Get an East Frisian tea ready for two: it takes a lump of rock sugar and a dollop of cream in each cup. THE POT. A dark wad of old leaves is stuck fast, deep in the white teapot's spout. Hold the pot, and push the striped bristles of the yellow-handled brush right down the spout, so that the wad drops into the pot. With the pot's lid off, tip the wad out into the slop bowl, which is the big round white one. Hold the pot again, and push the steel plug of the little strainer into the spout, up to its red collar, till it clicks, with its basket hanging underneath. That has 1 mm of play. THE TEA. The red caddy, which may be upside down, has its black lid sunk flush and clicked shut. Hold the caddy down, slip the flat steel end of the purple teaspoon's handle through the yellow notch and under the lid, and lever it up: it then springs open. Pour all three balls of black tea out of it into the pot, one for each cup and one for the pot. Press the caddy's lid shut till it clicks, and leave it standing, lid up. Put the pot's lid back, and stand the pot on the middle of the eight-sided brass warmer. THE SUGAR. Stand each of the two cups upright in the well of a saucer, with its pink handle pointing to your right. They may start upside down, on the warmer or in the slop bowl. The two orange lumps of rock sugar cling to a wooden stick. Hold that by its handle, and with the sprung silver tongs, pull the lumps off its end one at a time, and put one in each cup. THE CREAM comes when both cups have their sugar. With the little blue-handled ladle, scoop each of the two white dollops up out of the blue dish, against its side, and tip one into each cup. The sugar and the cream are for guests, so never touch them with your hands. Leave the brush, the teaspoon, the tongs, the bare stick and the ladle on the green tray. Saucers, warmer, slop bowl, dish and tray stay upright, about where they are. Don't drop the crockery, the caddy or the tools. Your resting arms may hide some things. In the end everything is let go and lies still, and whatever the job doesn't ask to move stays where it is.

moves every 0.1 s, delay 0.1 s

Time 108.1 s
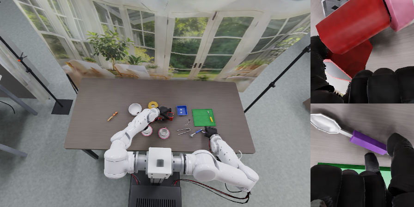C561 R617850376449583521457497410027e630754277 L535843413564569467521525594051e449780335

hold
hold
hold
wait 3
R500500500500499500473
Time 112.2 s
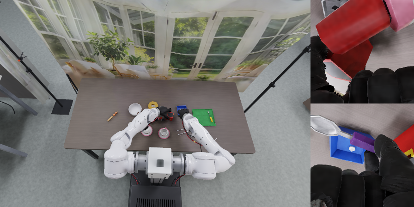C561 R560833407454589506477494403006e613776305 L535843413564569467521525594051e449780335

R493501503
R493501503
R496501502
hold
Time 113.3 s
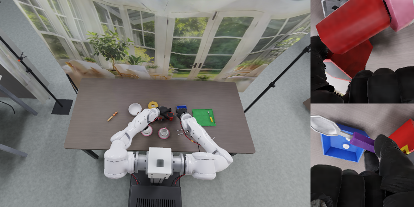C561 R556834409453588506477495403006e611778306 L535843413564569467521525594051e449780335

R495505500
R495505500500500502497
R496504501
R498505499
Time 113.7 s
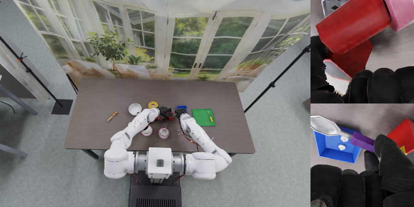C561 R555836409451587507477495403006e609779306 L535843413564569467521525594051e449780335

R499505499
R498505499
R496503499500500501497
R494502500500500502497
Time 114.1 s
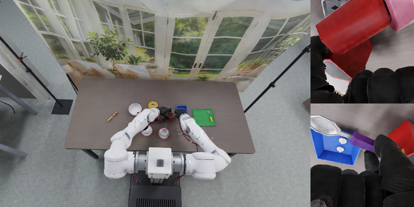C561 R554837409451587507477495403006e609780306 L535843413564569467521525594051e449780335

R493502501500500503497
R493502501
R497501500
hold
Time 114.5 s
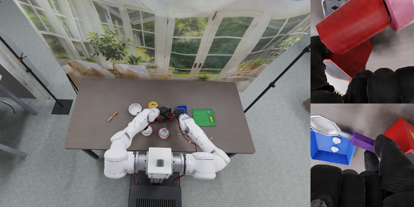C561 R552838410448585507477494403006e608781306 L535843413564569467521525594051e449780335

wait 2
R500501500502500507497
R500502500503500513497
R504504499503500514497
R505505499502500514497
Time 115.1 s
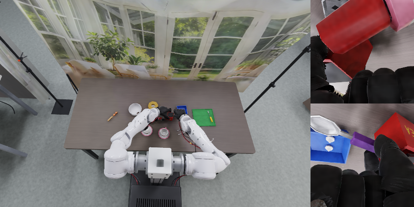C561 R550837410438578510479495402006e608781304 L535843413564569467521525594051e449780335

R505506499502500514497
R505506499502501513497
R504506499502501513497
R502505499503500514497
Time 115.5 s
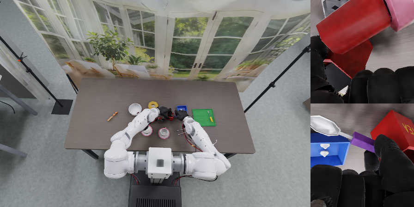C561 R551839410423563512480495402006e608782300 L535843413564569467521525594051e449780335

R502505499501500508497
R502504499
hold
hold
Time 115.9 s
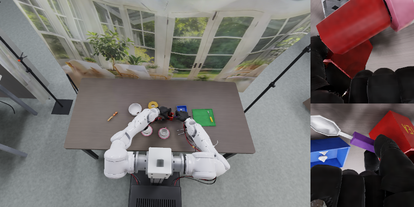C561 R552840410418555513481495402006e607783298 L535843413564569467521525594051e449780335

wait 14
R508495498
R516490497
R528492502500500497497
R535497508500499495497
